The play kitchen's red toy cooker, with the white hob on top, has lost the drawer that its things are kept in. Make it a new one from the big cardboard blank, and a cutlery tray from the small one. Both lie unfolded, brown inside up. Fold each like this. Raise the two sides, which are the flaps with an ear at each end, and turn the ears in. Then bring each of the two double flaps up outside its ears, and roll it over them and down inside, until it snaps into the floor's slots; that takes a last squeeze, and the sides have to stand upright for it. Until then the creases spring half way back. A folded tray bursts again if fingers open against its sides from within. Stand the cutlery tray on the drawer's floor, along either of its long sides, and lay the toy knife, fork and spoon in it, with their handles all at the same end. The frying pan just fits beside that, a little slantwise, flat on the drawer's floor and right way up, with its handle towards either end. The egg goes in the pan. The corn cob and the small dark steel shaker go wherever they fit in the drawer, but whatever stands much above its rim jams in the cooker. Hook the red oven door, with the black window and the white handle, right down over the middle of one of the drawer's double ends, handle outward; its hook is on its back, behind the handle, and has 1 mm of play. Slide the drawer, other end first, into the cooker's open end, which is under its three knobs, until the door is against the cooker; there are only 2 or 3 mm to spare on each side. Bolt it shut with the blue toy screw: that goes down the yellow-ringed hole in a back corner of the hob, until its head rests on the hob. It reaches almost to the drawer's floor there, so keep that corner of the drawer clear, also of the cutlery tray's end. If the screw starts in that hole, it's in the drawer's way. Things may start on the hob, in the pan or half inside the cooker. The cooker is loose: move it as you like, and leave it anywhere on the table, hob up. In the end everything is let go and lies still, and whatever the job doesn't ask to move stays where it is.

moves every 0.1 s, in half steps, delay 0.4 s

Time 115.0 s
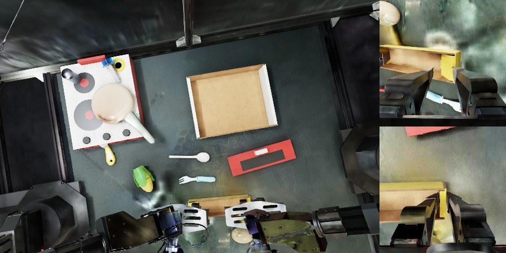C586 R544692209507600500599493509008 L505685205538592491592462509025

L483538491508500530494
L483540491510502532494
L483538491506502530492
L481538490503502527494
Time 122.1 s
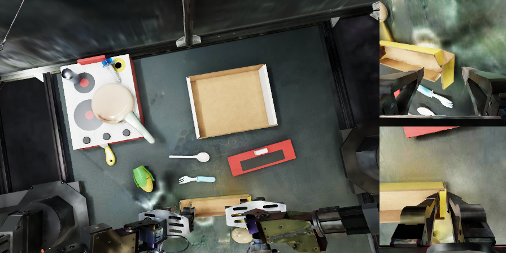C586 R545692209508600500599492508008 L499687205550586503586450506055

L478446498499500506475
L468448496500500502475
L466470496500500500463
L466494496500502500475
L480520498500500500480
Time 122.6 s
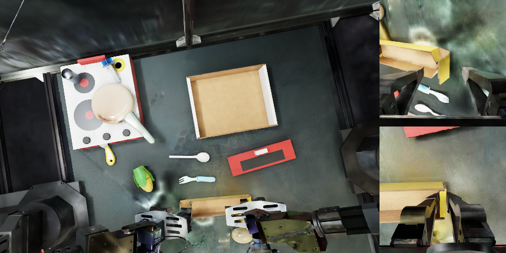C586 R545692209508600500599492508008 L496685205546589504589454506050

L494538499500500500492
L506538499
L510532500
L520514502500500498500
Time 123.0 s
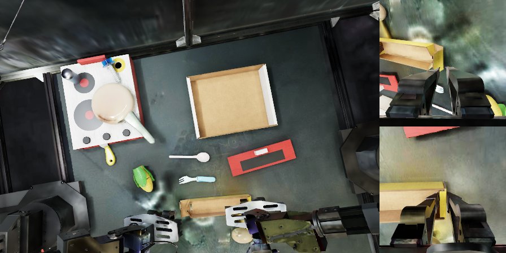C586 R545692209508600500599492508008 L490681204545589503589454506004

L528502503501500496500
L532488504501500496514
L534478503501500496508
L530478504501500496513
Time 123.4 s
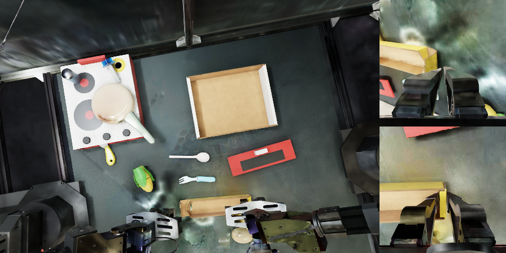C586 R545692209508600500599492508008 L491687204545589503589455506000

L528480503501500496507
L526488503500500498515
L528494503500500498511
L528500503500500498511
